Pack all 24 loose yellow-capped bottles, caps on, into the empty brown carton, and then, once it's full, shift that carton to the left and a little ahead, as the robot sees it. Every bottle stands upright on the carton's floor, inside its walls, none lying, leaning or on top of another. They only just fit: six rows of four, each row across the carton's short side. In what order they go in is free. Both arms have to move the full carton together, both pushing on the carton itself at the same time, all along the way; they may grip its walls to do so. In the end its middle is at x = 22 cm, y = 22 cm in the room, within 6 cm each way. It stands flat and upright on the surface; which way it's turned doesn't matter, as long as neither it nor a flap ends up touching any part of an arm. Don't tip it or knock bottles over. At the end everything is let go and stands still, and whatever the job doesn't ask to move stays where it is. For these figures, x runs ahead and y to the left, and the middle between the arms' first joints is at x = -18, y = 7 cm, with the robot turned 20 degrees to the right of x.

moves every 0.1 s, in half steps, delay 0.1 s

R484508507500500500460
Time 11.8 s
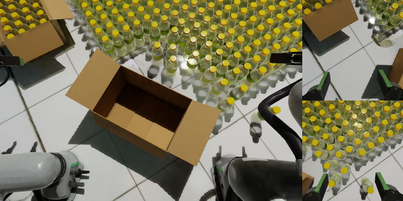C574 R599639321502587548600499496090e580595172 L378643324503590544600496501090e392594176

R467514512500500500460
R428530528500500500460
R396542542500500502467
R361558557494496502477
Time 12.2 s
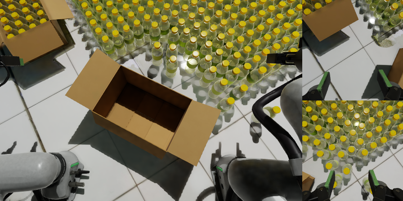C574 R594642323503588548600499497064e580593173 L378643324503590544600496501090e392594176

R344568564486492501486
R334574569476486499495
R330574575468482498500
R327570581462480500500
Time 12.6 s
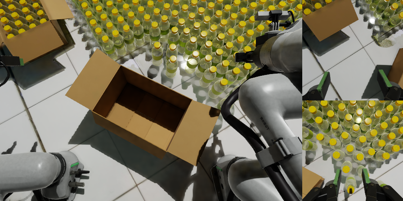C574 R569653329502591540600496504045e581583187 L378643324503590544600496501090e392594176

R323570587458478500500
R323572589454478500500
R321574587452478499500
R331576581454480500500
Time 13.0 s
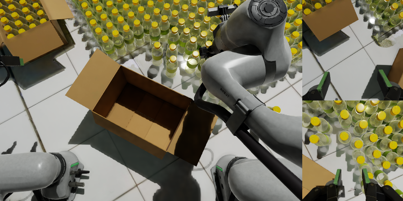C574 R544664339500597523598496518045e579572213 L378643324503590544600496501090e392594176

R342578576458482498500
R372580563466486498500
R397582555472490497500
R432576540482494497500
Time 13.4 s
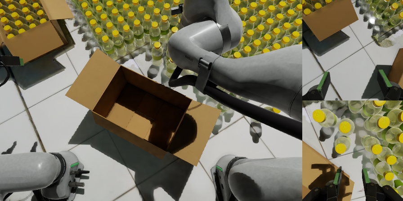C574 R523676347498600506596500528045e575570241 L378643324503590544600496501090e392594176

R454570530488498495500
R475550521494500496500
R485534517
R489514513
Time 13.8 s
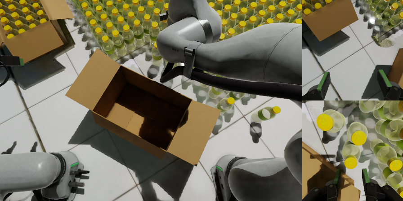C574 R519687349500600499596501530045e572572254 L378643324503590544600496501090e392594176

R493502512
R493494510
R495492510
R495494510
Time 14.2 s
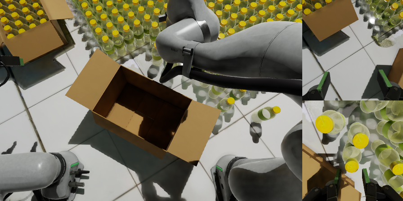C574 R518688350500600499596501530045e572573256 L378643324503590544600496501090e392594176

R496496508
R498498506
R498498506
R498498506
R498498506
R498498506
R498498506
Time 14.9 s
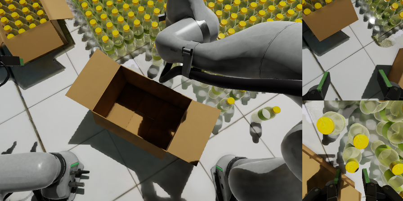C574 R518687350500600500596500529045e572573256 L378643324503590544600496501090e392594176

R498498506
R500500504
hold
hold
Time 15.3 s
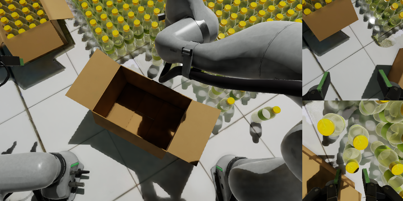C574 R518687351500600501596499529045e572573256 L378643324503590544600496501090e392594176

hold
R500512502
R500524500
R502538500
R502546498
R504544496
R504536494
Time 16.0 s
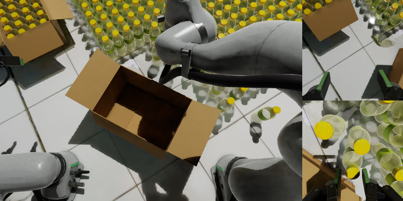C574 R517693352500600500596500529045e572574259 L378643324503590544600496501090e392594176

R504522494
R506510494
R506504494
R506502492
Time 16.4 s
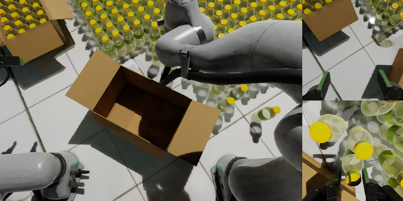C574 R517695352500600500596500529045e571575261 L378643324503590544600496501090e392594176

R506500492
R506502492
R506502492
R508502492
R508502492
R508502492
R508502492
R508502492
R508500494
R506498496
R506494496
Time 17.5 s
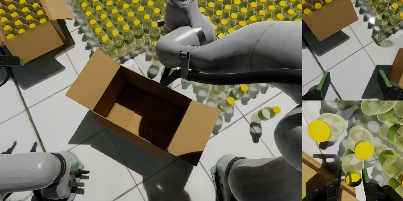C574 R517696351500600500596500529045e571575261 L378643324503590544600496501090e392594176

R504494498
R504494498
R504494498
R504494498
R504494496
R504494496
R504494496
R504496498
R504498498
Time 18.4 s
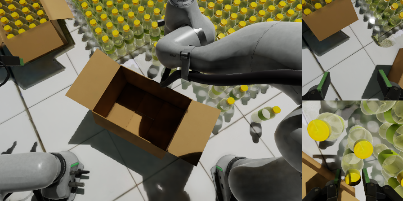C574 R518696351500600500596500529045e571574260 L378643324503590544600496501090e392594176

hold
hold
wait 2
R500498498500500500460
R500498500500500500460
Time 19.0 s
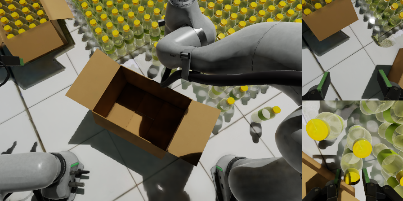C574 R518696351500600500596499529042e571574260 L378643324503590544600496501090e392594176

R500498500500500500460
R500498500498500500467
R500480500498500500470
R498462500498500500470
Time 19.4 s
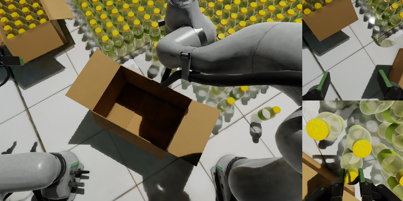C574 R518695351500600501596499529030e571574260 L378643324503590544600496501090e392594176

R498422500498500500470
R498382498
R494336496
R486306491
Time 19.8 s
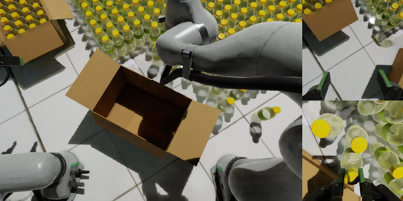C574 R519685351502600501596498528030e572572255 L378643324503590544600496501090e392594176

R469294476
R452294461496496504490
R421316438496494506490
R398338420494496504490
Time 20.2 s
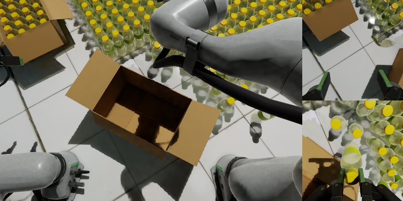C574 R514656348502600503596497527030e573570245 L378643324503590544600496501090e392594176

R373378401494498504490
R358408390494498504490
R348444382492498504490
R346464380492498504490
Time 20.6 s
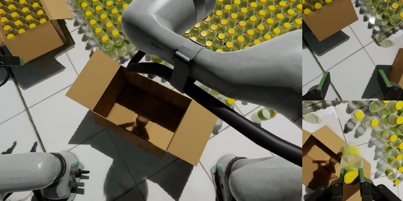C574 R498642334501600504596498529030e572569239 L378643324503590544600496501090e392594176

R346478380492500502490
R344484381490500501490
R350486390490500501490
R357488400492500502490
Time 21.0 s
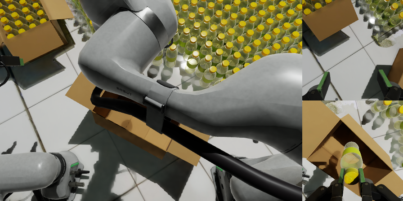C574 R472640312500600504596499529030e568570239 L378643324503590544600496501090e392594176

R374490419492500500490
R386490430492500500490
R405494447492500500490
R420498458492500500490
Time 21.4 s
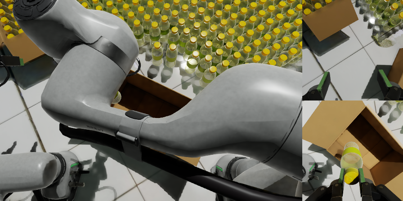C574 R457641299500600504596499529030e564571242 L378643324503590544600496501090e392594176

R443502475492500500490
R461504486492500498490
R474498497492500498490
R482490501494500500490
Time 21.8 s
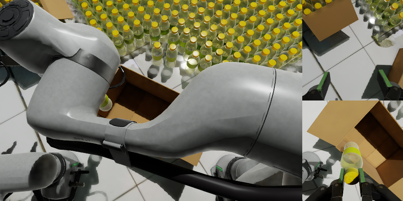C574 R450643294500600503596499529030e560573246 L378643324503590544600496501090e392594176

R488484501
R490482501
R490482501
R490482501
R492482502
R492484502
R492484502
R492484502
R492484502
R492484502
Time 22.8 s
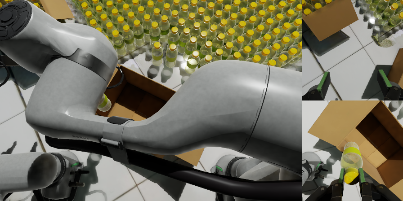C574 R449644294500600502596499529030e560573247 L378643324503590544600496501090e392594176

R492486500
R494490502
R496496502
hold
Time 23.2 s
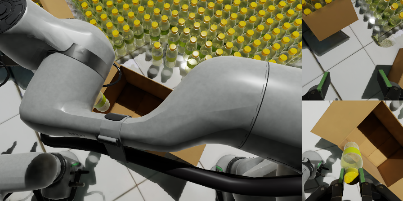C574 R448642294500600501596500529030e559574249 L378643324503590544600496501090e392594176

hold
hold
hold
hold
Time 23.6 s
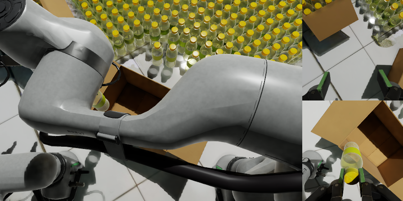C574 R448642294500600500596500529030e559574249 L378643324503590544600496501090e392594176

hold
hold
R500516498
R500532498
R498560498
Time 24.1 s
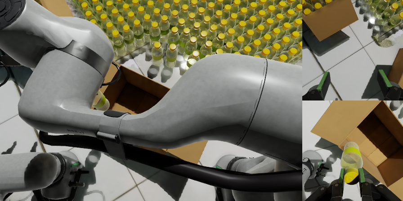C574 R448642294500600500596500529030e558574249 L378643324503590544600496501090e392594176

R496584498
R488600497
R482606495
R482606495
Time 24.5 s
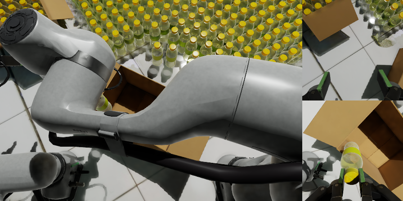C574 R447655294502600499596499529030e557575252 L378643324503590544600496501090e392594176

R482604493
R488604495
R492604496
R496604498
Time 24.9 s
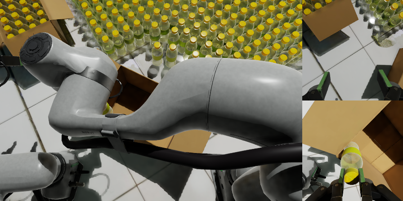C574 R445669294502600499596499529030e555577256 L378643324503590544600496501090e392594176

R498604498
R500596498
R500590498
R500574500
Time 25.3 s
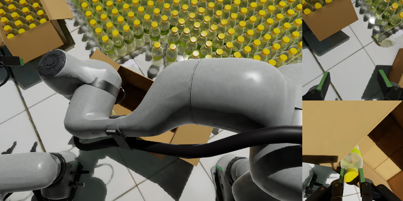C574 R445682293502600498596499529030e552579259 L378643324503590544600496501090e392594176

R500560500
R502546500
R502538500
R502532498
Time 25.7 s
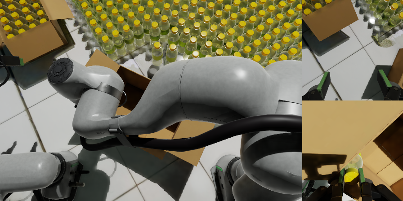C574 R445691293502600498596499529030e550581262 L378643324503590544600496501090e392594176

R502530498
R502522498
R502516498
R502510500
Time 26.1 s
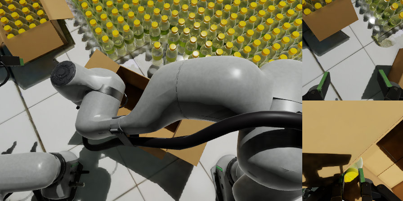C574 R445694293502600498596499529030e550582263 L378643324503590544600496501090e392594176

R502508500
R504506498
R504506498
R504506498
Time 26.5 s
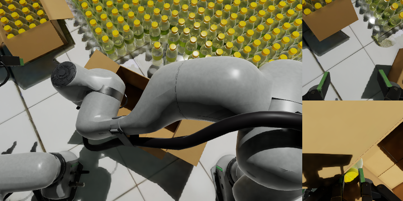C574 R444694293501600498596499529030e549582263 L378643324503590544600496501090e392594176

R504506498
R504506498
R506506498
R506506500
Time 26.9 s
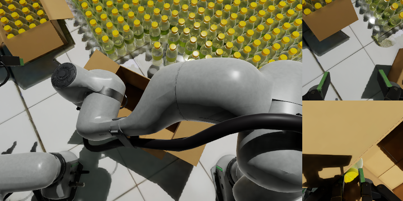C574 R444694293501600500596500529030e550582262 L378643324503590544600496501090e392594176

R506506500
R506504502
R506504502
R504504502
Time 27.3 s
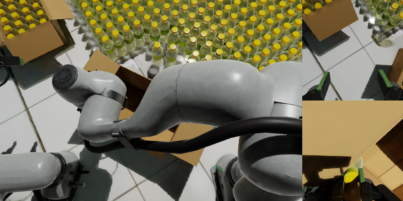C574 R444694293500600501596500529030e550581261 L378643324503590544600496501090e392594176

R504504502
R504504502
R504504500
R506504500
R506504500
R504504500
R504504500
R504504500
R504504500
R504504500
R504504500498500498514
R504502500498500498509
R504484500498500498509
R504466498
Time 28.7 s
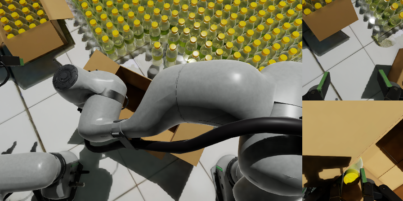C574 R445694294500600501596500529039e550581261 L378643324503590544600496501090e392594176

R504424500
R508386502
R540382542
R570396580
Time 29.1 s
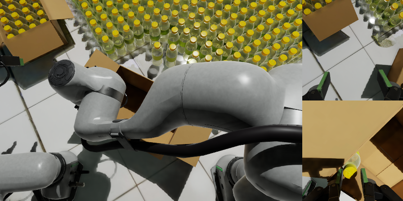C574 R445684296499600502596500527039e553579258 L378643324503590544600496501090e392594176

R600436616494496498500
R615468632494494498500
R621492633492494496500
R621500627492494496500
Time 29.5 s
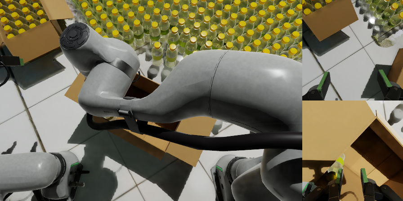C574 R460676318499600504596500526039e559576256 L378643324503590544600496501090e392594176

R616502622492494498500
R614500622492494498500
R610502622492492500500
R604502624492492500500
